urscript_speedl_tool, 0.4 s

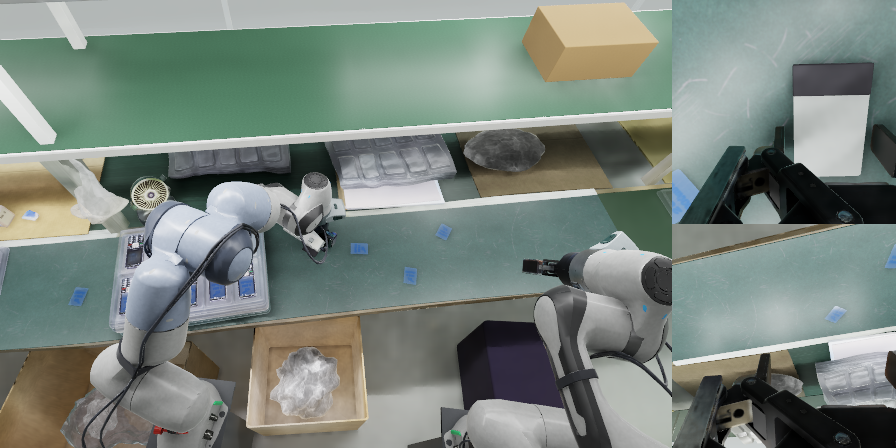R 509 822 390, 5 88 47, -100 0 10, 88. L -31 1215 668, 0 100 -1, -83 0 55, 69. Camera 1221, 2 85 52, 100 -3 0

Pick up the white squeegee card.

speedl(in_tool([0.000, 0.000, 0.000, 0.00, 0.00, 0.00]), a=5) # right
rq_move(0) # right
speedl(in_tool([0.000, 0.000, -0.005, 0.01, 0.00, -0.01]), a=5) # left
rq_move(177) # left
